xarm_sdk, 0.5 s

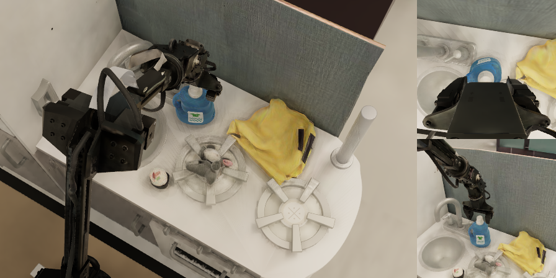R 378 102 130, 21 6 -98, 27 -96 0, 56. Camera 41 -175 990, 30 22 -93, 59 -80 0
arm.set_servo_cartesian([377.5, 102.0, 130.5, -179.8, -12.6, 15.4])
arm.set_gripper_position(850)

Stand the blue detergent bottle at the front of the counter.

arm.set_servo_cartesian([380.9, 103.1, 118.6, -179.8, -12.6, 15.5])
